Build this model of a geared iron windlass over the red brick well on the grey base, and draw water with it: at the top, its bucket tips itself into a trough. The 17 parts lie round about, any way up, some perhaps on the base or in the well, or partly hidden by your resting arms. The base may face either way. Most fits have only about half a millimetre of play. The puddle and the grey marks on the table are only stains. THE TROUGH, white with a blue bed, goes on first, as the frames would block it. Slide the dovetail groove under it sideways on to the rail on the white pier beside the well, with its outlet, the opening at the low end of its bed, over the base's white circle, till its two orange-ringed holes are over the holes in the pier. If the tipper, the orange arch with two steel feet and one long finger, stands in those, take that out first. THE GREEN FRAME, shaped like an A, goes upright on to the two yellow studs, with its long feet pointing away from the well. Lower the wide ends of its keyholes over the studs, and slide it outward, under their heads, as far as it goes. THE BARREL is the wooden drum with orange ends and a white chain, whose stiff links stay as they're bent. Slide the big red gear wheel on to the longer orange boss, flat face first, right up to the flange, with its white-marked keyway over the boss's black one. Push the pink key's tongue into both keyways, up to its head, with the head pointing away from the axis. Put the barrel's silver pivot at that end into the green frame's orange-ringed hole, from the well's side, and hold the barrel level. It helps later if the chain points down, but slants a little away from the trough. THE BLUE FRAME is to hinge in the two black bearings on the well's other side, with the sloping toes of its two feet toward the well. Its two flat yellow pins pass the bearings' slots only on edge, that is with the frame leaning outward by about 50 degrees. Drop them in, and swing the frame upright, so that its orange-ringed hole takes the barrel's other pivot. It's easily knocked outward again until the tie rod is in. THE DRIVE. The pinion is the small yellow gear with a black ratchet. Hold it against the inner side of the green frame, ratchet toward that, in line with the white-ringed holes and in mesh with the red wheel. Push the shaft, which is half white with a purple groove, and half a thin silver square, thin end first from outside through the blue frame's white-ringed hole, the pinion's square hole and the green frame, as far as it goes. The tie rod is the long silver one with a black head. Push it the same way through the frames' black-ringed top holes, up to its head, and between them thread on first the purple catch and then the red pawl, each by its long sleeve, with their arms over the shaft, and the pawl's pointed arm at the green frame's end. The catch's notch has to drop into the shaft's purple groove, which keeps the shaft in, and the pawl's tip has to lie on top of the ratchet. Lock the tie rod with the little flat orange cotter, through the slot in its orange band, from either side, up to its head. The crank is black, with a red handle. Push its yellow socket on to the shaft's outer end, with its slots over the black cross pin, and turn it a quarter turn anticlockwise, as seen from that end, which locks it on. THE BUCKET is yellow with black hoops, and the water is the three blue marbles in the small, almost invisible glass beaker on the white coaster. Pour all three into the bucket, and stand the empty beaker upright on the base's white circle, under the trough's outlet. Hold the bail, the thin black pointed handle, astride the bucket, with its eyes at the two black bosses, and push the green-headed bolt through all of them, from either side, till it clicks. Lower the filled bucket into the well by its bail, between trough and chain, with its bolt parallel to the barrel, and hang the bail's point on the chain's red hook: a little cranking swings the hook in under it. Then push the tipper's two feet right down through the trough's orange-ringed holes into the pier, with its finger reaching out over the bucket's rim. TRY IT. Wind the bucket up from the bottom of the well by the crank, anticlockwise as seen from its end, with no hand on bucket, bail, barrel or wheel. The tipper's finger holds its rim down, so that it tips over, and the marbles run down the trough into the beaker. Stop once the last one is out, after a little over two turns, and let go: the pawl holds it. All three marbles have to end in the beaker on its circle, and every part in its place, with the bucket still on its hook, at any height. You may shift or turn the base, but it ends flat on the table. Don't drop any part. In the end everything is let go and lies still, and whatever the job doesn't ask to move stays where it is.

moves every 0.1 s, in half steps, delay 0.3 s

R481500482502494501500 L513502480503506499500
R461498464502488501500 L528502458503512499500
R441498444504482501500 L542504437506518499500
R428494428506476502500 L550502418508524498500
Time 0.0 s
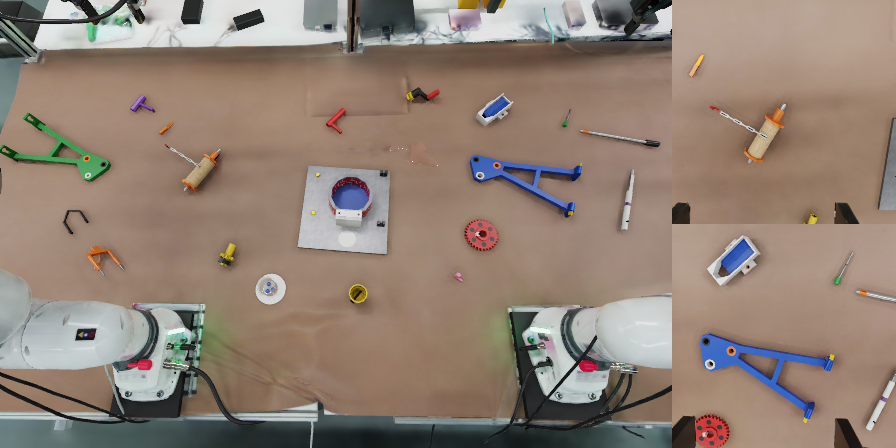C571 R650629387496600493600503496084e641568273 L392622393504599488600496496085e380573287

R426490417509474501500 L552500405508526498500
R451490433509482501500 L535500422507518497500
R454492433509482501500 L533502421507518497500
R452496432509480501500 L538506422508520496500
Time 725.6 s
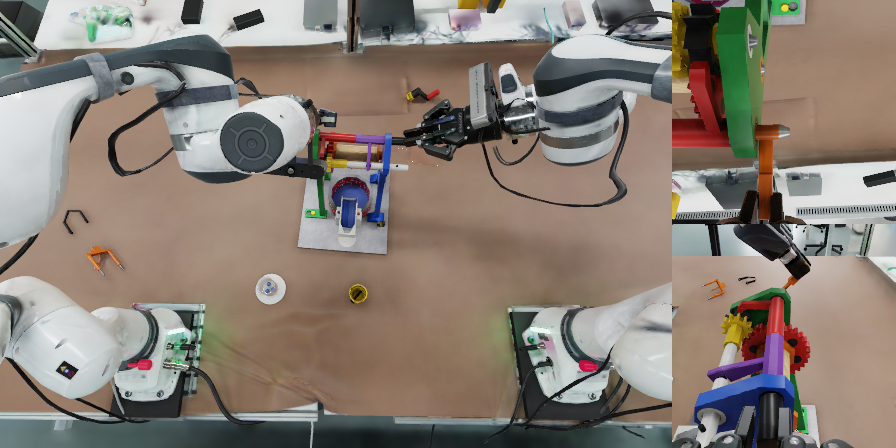C571 R534654349413548509508497600016e640565252 L483647362510574567401502513008e386564251

L498514492
L498514492
L498512492
L498508492
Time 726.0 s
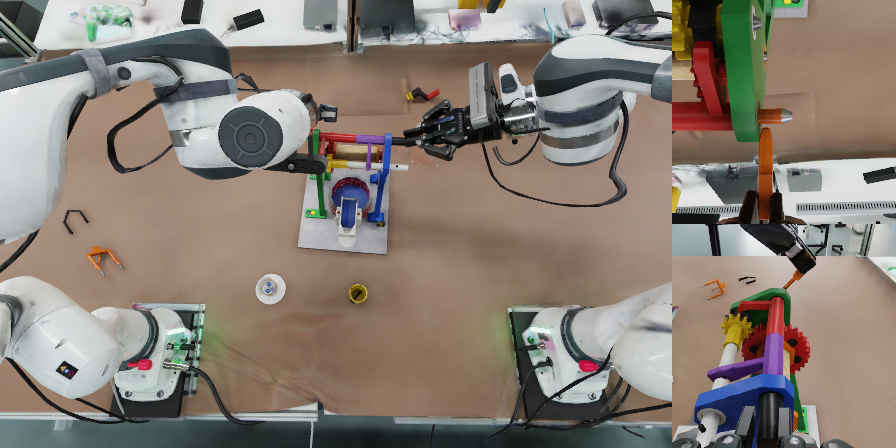C571 R534654349413548509508497600016e640565252 L484646363511573567401503512008e386564252

L498506492
L498506492
L499506494499500502493
L499504494499498502493
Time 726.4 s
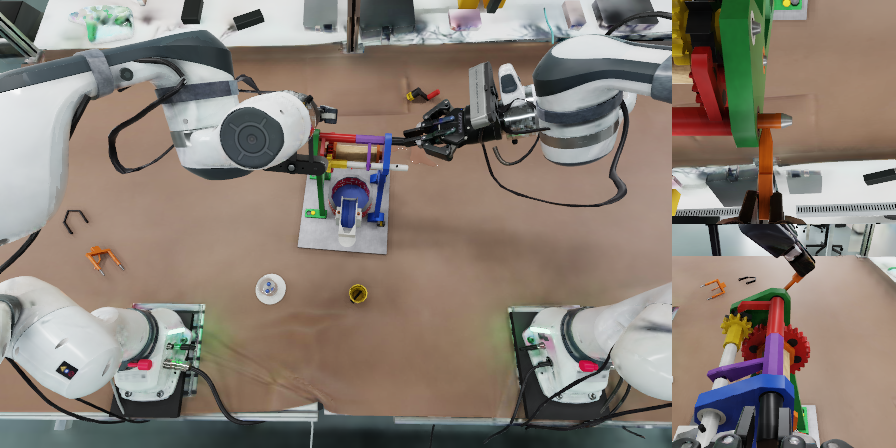C571 R534654349413548509508497600016e640565252 L484646363510574567401503512008e386564252

L499502494
L498502496501496503493
L499500497499494504493
L498500499499494504493
L500498500499492504493
L498496503501492503493
L498496503500492500493
L498496503500492500493
L498496503500494500493
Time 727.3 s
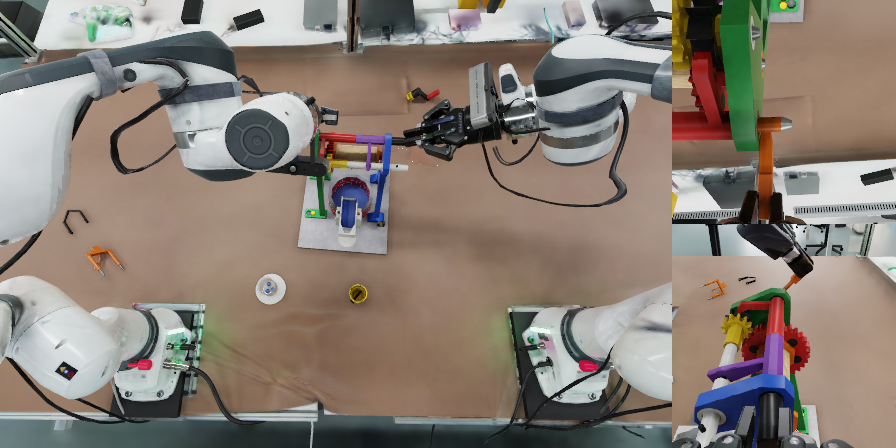C571 R534654349413548509508497600016e640565252 L484647362508574567401501512008e387564252

L498496503500494500493
L498496503500494500493
L498496503500494500493
L498496503500494500493
L498496503500494500493
L498496503500494500493
L498496503
hold
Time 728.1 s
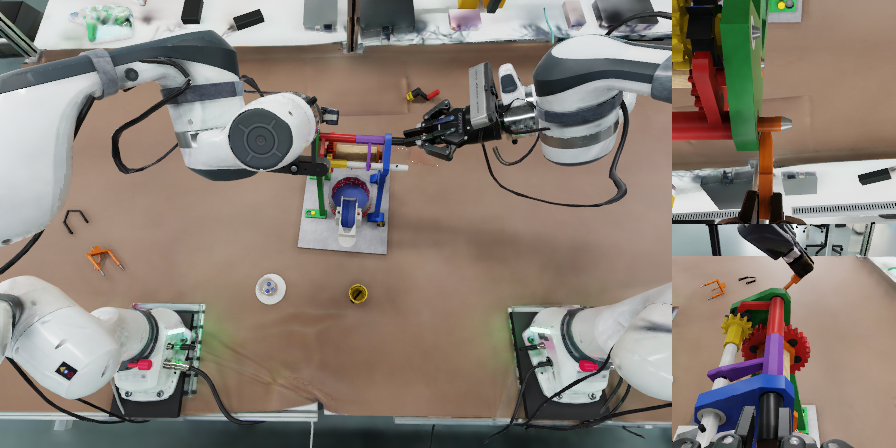C571 R534654349413548509508497600016e640565252 L484647363507574567401500511008e387564252

hold
hold
hold
hold
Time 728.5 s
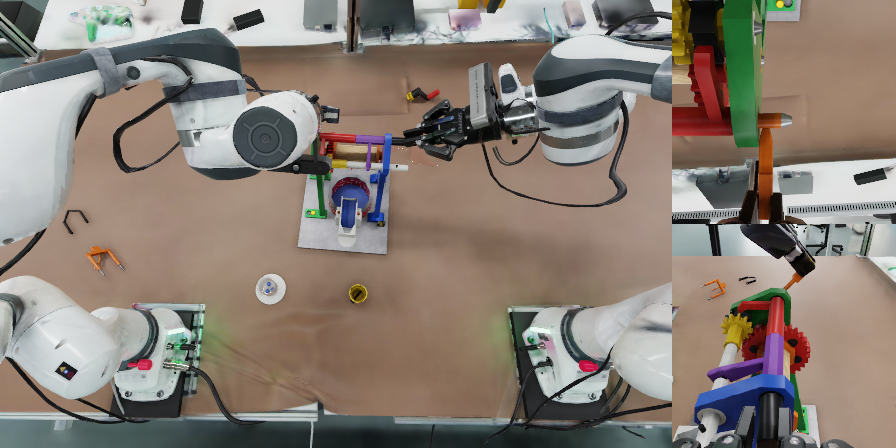C571 R534654349413548509508497600016e640565252 L484646363506574567400500509008e387564253

L498500499
hold
L499500497
hold
L499502497
L499502497
L499502494
L499504494
L499504494
L499504494
L499504494
L499504494
L499504494
L499504494
L499504494
L499504494
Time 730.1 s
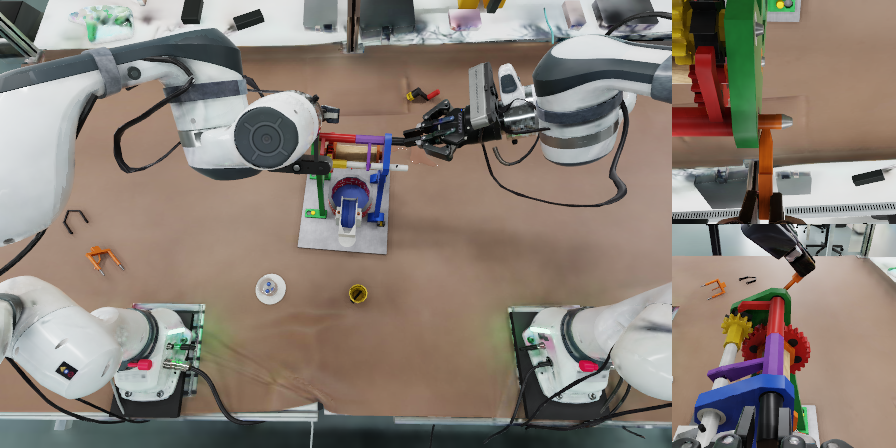C571 R534654349413548509508497600016e640565252 L484647363505574567400500508008e387564253

L499504494
L499504494
L499504494
L499504494
L498502496
L499494502
L499492504
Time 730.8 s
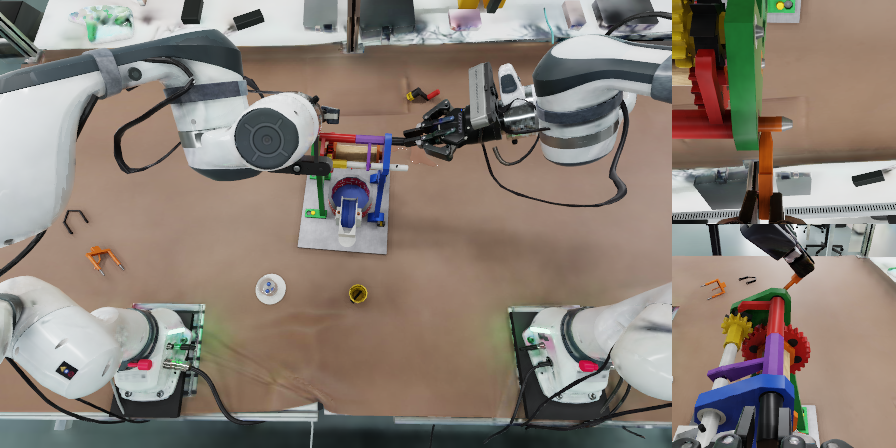C571 R534654349413548509508497600016e640565252 L484647362505574567400500508008e387564253

L499492504
L501494503
L499494502
L499496502
L500496500
L498496499
L498498499
L499498497
L499500497
L499500497
L499502494
L499502494
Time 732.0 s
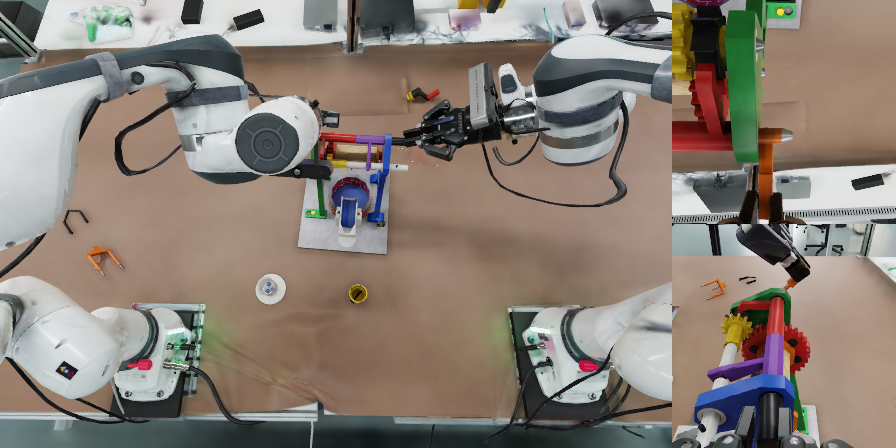C571 R534654349413548509508497600016e640565252 L483648361505575566400500508008e387564253

L499500497
L499500497
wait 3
L499496502
L499494502
L501492503
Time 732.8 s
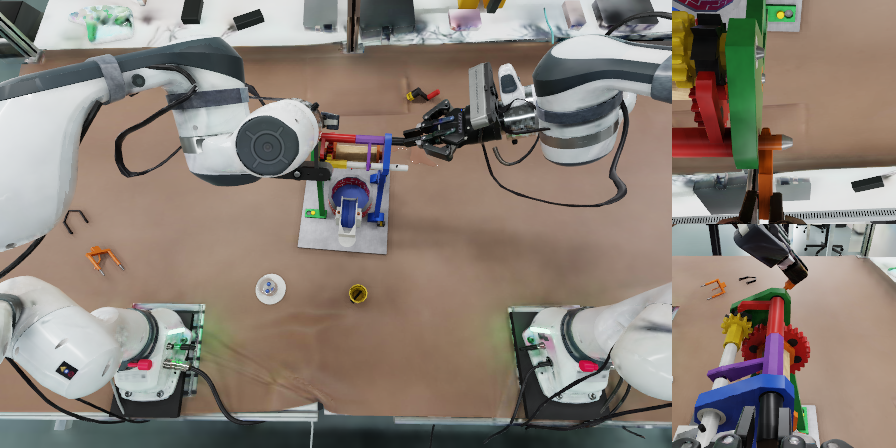C571 R534654349413548509508497600016e640565252 L483649361505575566400500508008e387564252

L499492504
L501490506
L500488507
L500488507
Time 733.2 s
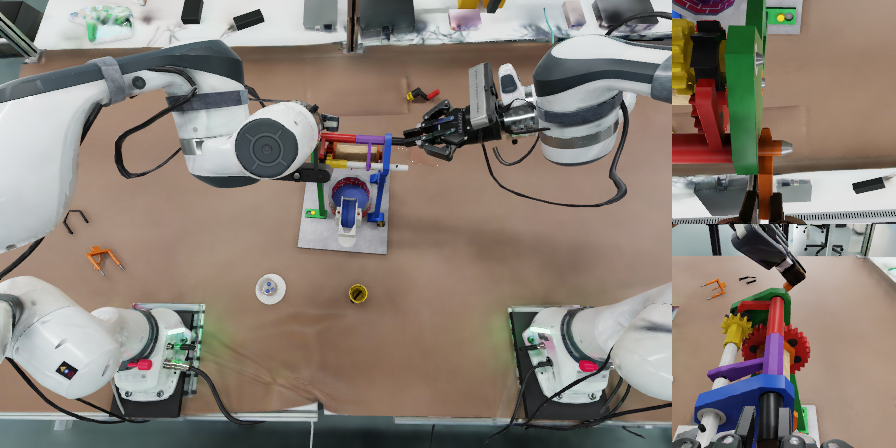C571 R534654349413548509508497600016e640565252 L483650360506575566400500508008e387564252

L500488507
L500486507
L500488507
L501490506
L499490504
L501492503
L501492503
L501492503
L501492503
